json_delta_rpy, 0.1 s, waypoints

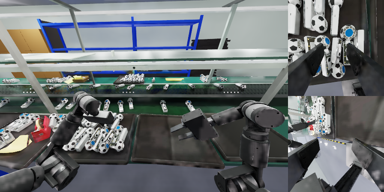R 461 -169 226, 17 74 -65, -7 -65 -75, 65. L 606 265 144, 34 -6 -94, -17 -99 0, 42. Base. Camera 138 -2 637, 87 0 -49, -1 -100 -2

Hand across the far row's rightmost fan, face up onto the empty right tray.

{"right": {"position": {"x": 0.2, "y": -0.4, "z": -0.1}, "rotation": {"roll": 0.0, "pitch": 0.0, "yaw": 0.1}}, "left": {"position": {"x": -0.4, "y": 0.2, "z": -0.9}, "rotation": {"roll": -0.1, "pitch": -0.6, "yaw": -0.1}}, "base": {"forward": 19.6, "left": -5.0, "turn_left": 0.0}}
